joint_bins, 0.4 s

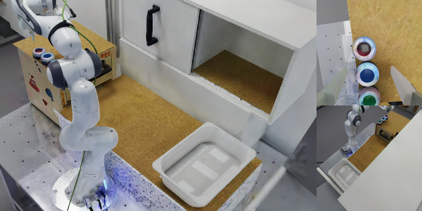R joints 45 2 28 -82 2 93 35, 562 -165 362, 18 -2 -98, -10 -100 0, 79. Camera -920 620 1294, 49 -58 -65, -73 -68 5

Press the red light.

done
